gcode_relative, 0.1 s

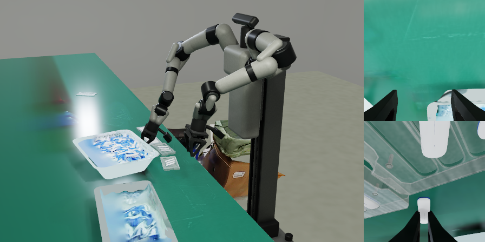R 433 -162 13, 40 -17 -90, 40 92 1, 7. L 357 294 160, 26 -1 -97, 7 100 1, 47. Camera 885 1717 839, -31 -89 -34, -95 33 0

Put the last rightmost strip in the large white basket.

T1 G91 G1 X0.0 Y0.0 Z0.0 A0.0 B0.0 C0.0 S0.0
T2 G91 G1 X0.0 Y0.0 Z0.0 A0.0 B0.0 C0.0 S47.8
